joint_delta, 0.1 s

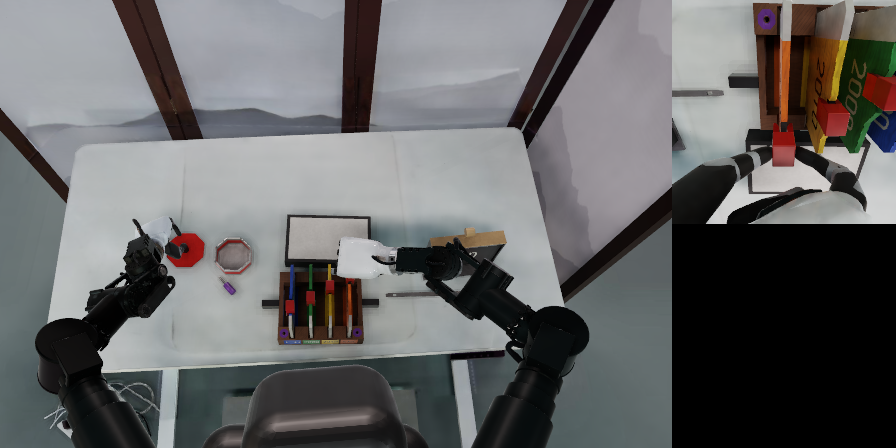R joints 71 -29 9 73 -126 0 32, 425 -65 141, 9 4 -100, -3 100 4, 16, tips -29 133 182, -35 167 190, -34 130 137, -57 132 135, -75 133 133. L joints -67 33 5 -57 50 5 27, 537 325 60, 12 -46 -88, 97 26 0, 31, tips 48 127 183, 55 173 190, 48 129 136, 70 131 131, 89 132 128. Camera 1 -12 1275, 43 -2 -90, -1 -100 2

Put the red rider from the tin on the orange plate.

R501508472490509480488484t500500500 L500500500500500500500505t500500500l500500500
